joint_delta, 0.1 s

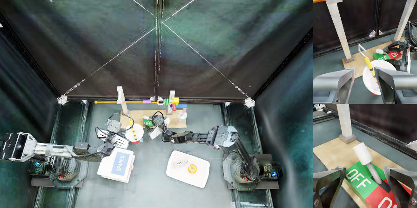R joints -23 33 20 -144 35 158, 280 44 41, 63 68 -38, 73 -68 0, 61. L joints 0 -19 39 60 62 -94, 162 172 219, 76 -29 -57, -37 -93 -2, 29. Camera -210 14 1242, 45 -1 -89, 1 -100 2

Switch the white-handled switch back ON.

R496494496501503500499 L506457531496456540501
